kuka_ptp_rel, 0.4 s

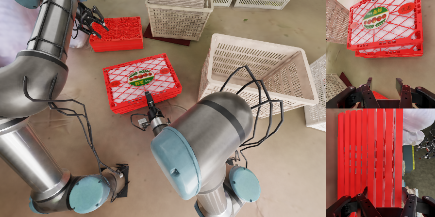R joints 126 -53 137 -247 -108 95, 431 83 141, 92 29 -26, 25 8 97, 70. L joints 91 -51 47 -86 -121 -13, 756 310 298, 1 -51 -86, -26 83 -50, 55. Camera 103 24 749, 39 -3 -92, -5 -100 2

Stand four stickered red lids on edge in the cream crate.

R: PTP_REL {A1 0.18, A2 -3.85, A3 0.72, A4 3.27, A5 -0.17, A6 0.06}
R: GRIP(29.8)
L: GRIP(54.6)
